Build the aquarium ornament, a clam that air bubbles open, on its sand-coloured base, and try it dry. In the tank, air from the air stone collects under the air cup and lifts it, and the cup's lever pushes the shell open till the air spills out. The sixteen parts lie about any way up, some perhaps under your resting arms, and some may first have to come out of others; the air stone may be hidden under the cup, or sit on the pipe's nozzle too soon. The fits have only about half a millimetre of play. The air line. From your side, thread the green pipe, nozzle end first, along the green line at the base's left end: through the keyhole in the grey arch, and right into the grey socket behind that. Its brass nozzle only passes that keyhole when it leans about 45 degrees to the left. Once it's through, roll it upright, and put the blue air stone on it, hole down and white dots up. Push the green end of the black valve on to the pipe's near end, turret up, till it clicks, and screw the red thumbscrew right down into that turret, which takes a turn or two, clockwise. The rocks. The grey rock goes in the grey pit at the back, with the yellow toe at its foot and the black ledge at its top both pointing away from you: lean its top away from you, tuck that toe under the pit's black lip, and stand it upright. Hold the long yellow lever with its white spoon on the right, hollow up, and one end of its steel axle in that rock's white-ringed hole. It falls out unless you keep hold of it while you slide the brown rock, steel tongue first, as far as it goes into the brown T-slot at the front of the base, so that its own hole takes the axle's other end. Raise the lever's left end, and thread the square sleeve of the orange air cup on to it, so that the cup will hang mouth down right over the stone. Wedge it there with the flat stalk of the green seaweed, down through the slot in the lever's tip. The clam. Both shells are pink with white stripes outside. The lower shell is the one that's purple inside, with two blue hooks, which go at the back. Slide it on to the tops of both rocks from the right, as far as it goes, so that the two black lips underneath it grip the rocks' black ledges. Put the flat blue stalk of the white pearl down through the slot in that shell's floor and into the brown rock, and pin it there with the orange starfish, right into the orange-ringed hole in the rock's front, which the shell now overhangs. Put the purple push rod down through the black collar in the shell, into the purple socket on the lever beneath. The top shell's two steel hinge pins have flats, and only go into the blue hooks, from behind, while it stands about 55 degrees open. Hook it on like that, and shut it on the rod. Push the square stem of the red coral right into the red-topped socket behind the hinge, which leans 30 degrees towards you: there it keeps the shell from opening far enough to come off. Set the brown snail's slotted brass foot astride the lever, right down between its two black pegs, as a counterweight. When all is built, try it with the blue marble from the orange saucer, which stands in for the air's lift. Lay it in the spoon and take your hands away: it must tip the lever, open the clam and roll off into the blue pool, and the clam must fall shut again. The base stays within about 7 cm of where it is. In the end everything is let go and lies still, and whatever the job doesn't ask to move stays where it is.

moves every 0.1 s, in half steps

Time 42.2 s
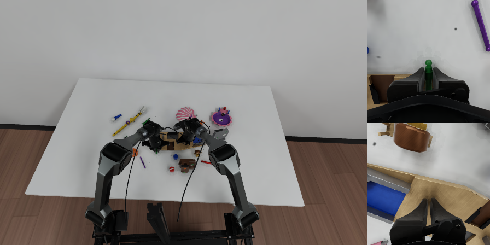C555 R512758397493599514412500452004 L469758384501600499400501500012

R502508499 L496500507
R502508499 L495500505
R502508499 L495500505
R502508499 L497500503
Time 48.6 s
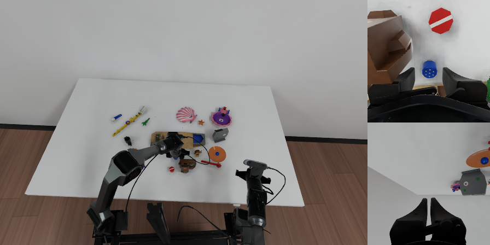C555 R585721344525561575404505528004 L496754374502598518400500509041

R508478500511504496500
R504480501509502498500
R501482502508502500500
R501482502508502500500
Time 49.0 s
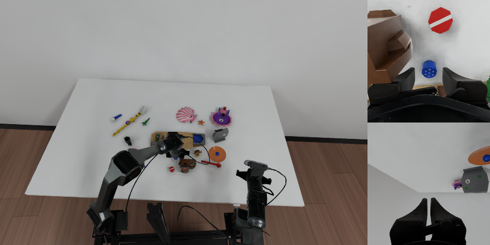C555 R586721344526559576404505529004 L496754374502598518400500509041

R501484502506502499500
R501488502
R501492502
R500494502
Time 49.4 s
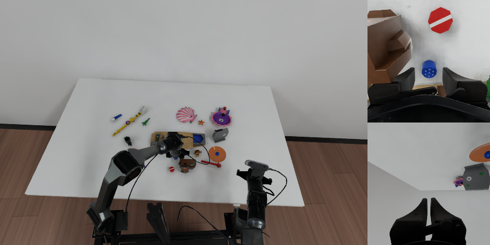C555 R586719344527558577405504531004 L496754374502598518400500509041

R500494502
R500496502
hold
hold
